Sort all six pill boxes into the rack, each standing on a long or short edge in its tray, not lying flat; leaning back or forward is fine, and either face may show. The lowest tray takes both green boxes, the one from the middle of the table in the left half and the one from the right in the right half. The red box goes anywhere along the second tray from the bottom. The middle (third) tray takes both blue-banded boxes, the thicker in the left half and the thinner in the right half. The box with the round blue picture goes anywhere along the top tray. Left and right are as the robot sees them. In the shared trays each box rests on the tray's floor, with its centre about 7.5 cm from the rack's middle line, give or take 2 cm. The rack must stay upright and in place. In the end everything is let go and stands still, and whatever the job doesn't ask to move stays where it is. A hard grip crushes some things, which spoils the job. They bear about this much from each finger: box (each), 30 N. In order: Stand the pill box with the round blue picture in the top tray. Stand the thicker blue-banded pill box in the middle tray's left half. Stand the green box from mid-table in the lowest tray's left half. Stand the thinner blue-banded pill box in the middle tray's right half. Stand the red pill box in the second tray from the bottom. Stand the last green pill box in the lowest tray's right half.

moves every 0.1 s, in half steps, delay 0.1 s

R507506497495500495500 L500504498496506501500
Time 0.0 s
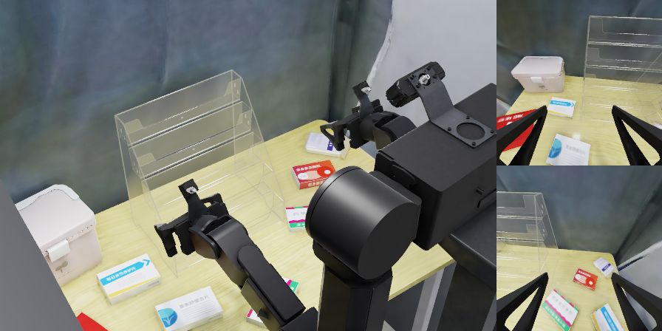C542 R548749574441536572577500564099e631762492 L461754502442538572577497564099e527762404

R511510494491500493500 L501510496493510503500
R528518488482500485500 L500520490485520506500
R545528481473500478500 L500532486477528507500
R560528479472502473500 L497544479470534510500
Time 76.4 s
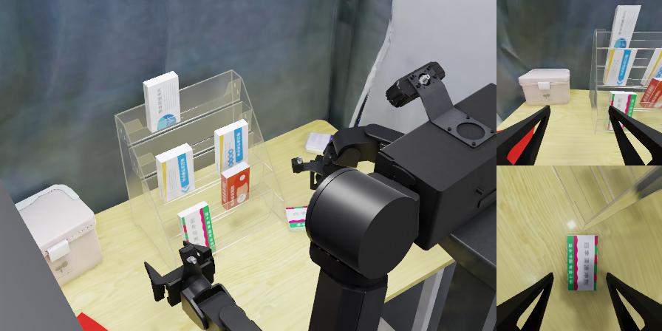C542 R538798556467594496488500599083e627748533 L455770491440500580580499560089e517755385

R491500505
R491500505
R491500503
R496500499
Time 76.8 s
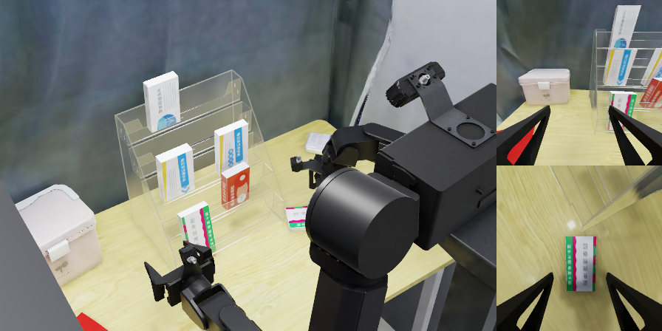C542 R537798557466594496488500599083e626748533 L455770491440500580580499560089e517755385

hold
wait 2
R496510499
R492520499
R484540498
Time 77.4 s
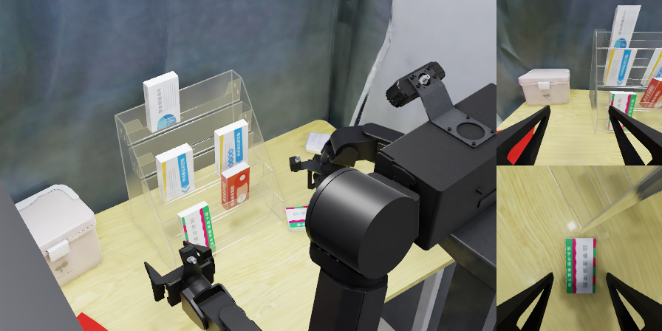C542 R536798557465594496488500599083e625748533 L455770491440500580580499560089e517755385

R480556497
R481560491
R487558490
R493548495
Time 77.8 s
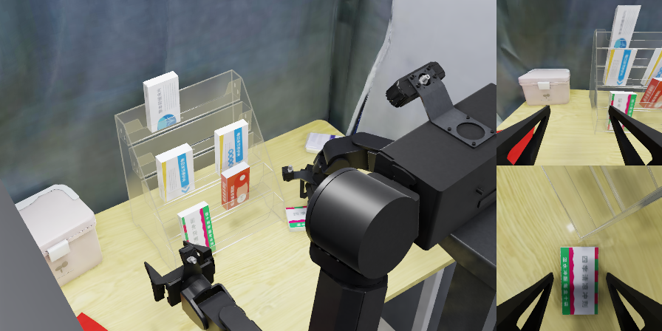C542 R531807557464593496489500599083e620748533 L455770491440500580580499560089e517755385

R495540495
R497528495
R497520495
R500512498502498498495
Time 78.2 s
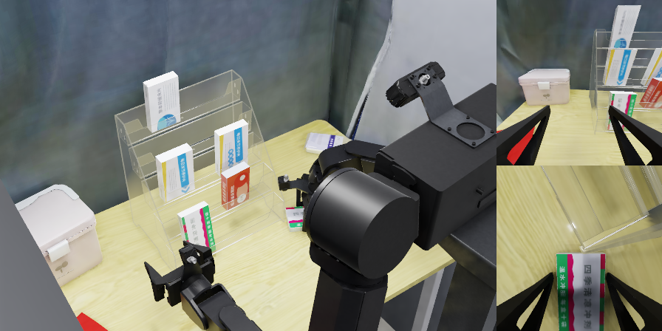C542 R530813556465594495488501599083e617748533 L455770491440500580580499560089e517755385

R500508498502498498495
R502506498502498498492
R503506496502498498492
R502504498502498498492
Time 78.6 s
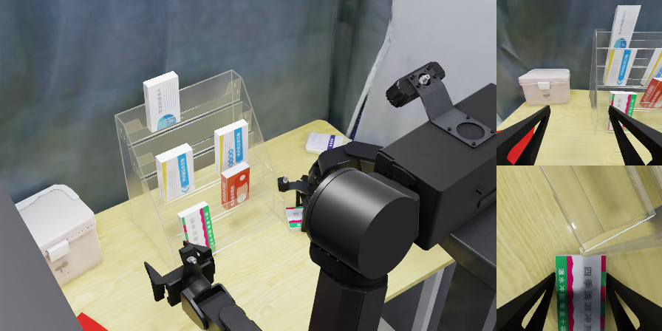C542 R530814556465593495489501599074e617748533 L455770491440500580580499560089e517755385

R503504496502498498492
R503504496500498498492
R503502496500498498492
R502502498500498498495
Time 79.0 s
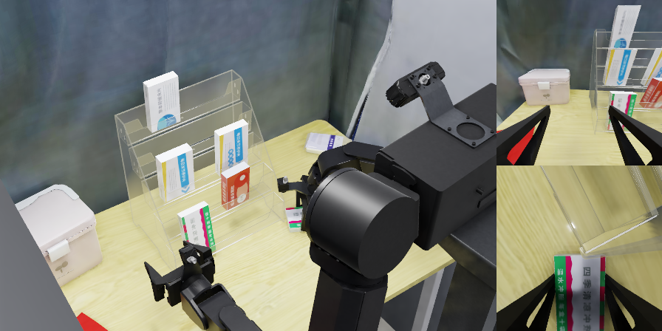C542 R530814556465594495488500599069e616748533 L455770491440500580580499560089e517755385

R502502498500500500506
R504496499
R506490499
R508464501501502504500
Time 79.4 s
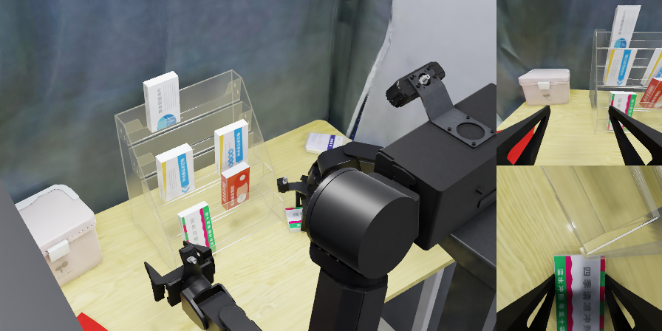C542 R530814556466594496488500599069e617748533 L455770491440500580580499560089e517755385

R508442501504506511500
R512424504507510519500
R515414508509514524500
R511428508507510519500
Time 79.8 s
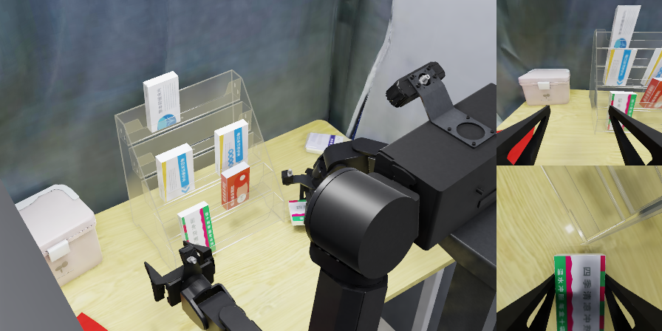C542 R531805555461592500492497600069e622749531 L455770491440500580580499560089e517755385

R508444503506506515500
R503466505503504509500
R505482505501502506500
R505490507
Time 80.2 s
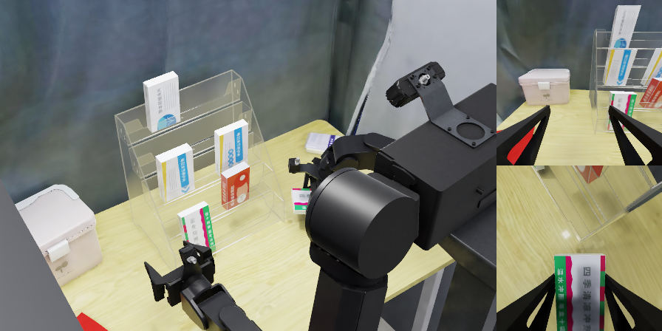C542 R532798555455589504495493600069e627750528 L455770491440500580580499560089e517755385

R507490507
R507490507
R507492507
R505492505
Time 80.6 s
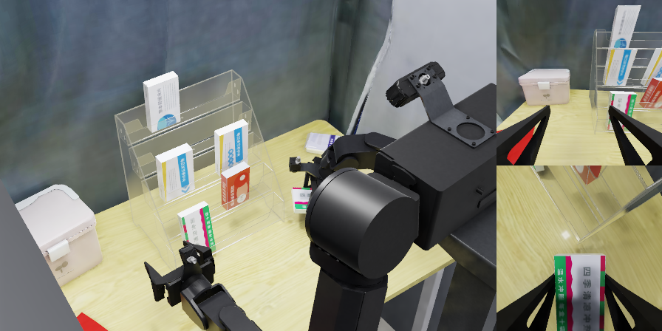C542 R532797556455589505496493600069e628750528 L455770491440500580580499560089e517755385

R502496500
hold
hold
hold
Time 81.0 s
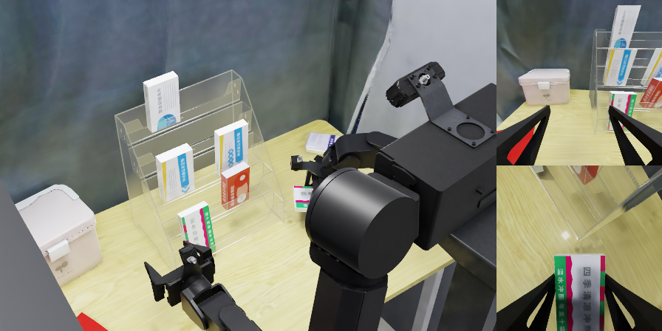C542 R533797556454589505496493600069e628750528 L455770491440500580580499560089e517755385

R496488497504506501500
R493478495508510501500
R482452485517516507500
R469430477525524510500
R455404461528528514500
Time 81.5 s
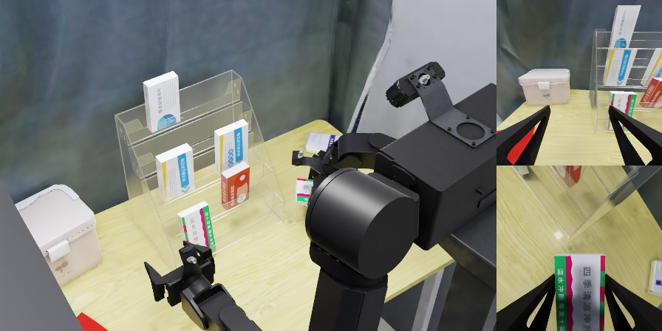C542 R534792558456588519509483598069e629752524 L455770491440500580580499560089e517755385

R450392458532530515500
R446388457534530517500
R446396453534528517500
R443414447531524521500
